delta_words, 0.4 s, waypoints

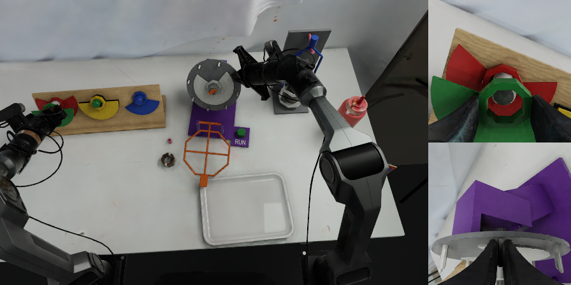R 63 686 527, -53 70 47, 52 71 -47, 5. L -492 745 440, -5 49 87, 91 -34 25, 42. Camera 871, -1 91 42, 100 1 0

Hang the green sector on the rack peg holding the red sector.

R right 3 down 1 away 2 cw 1 close 5 L left 4 down 8 away 14 tipaway 0 close 11
